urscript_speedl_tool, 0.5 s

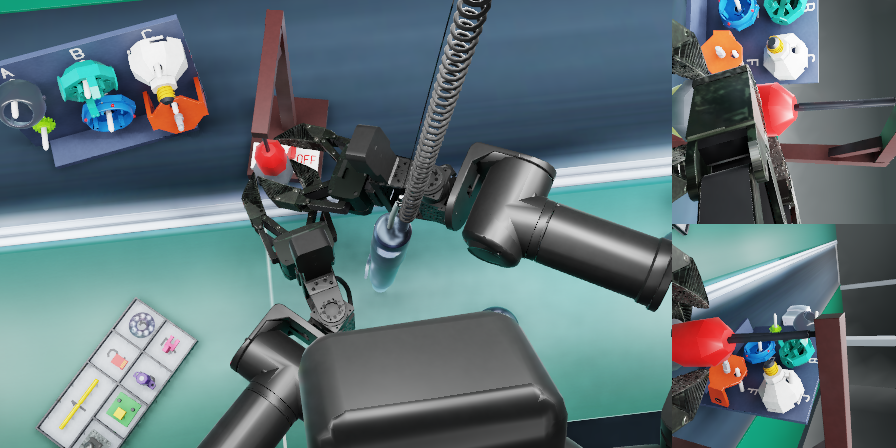R -94 991 389, -88 35 33, 35 0 94, 57. L -92 1044 396, -35 16 92, 93 2 36, 54. Camera 1217, 0 96 29, 100 0 0

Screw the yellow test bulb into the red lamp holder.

speedl(in_tool([0.000, 0.000, -0.001, 0.29, 0.00, -0.11]), a=5) # right
rq_move(98) # right
speedl(in_tool([-0.001, 0.002, 0.000, -0.67, 0.01, 0.11]), a=5) # left
rq_move(145) # left
